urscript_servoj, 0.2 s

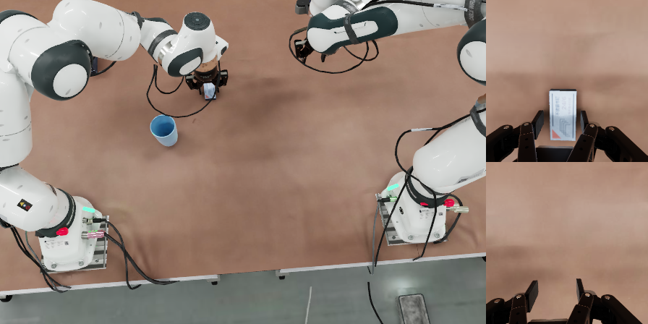R joints 14 5 16 -135 -2 140 30, 427 -263 145, 0 0 -100, 5 -100 0, 58. L joints -38 36 -10 -112 11 146 -57, 422 82 14, 0 0 -100, 5 -100 0, 58. Camera -277 4 1184, 34 -2 -94, -8 -100 -1
servoj([0.2511, 0.0926, 0.2866, -2.3559, -0.0286, 2.4410, 0.5250]) # right
rq_move(88) # right
servoj([-0.6551, 0.6258, -0.1728, -1.9532, 0.1900, 2.5472, -0.9883]) # left
rq_move(89) # left

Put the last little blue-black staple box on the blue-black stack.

servoj([0.2518, 0.0951, 0.2864, -2.3520, -0.0319, 2.4366, 0.5289]) # right
rq_move(89) # right
servoj([-0.6530, 0.6285, -0.1732, -1.9401, 0.1885, 2.5379, -0.9840]) # left
rq_move(210) # left
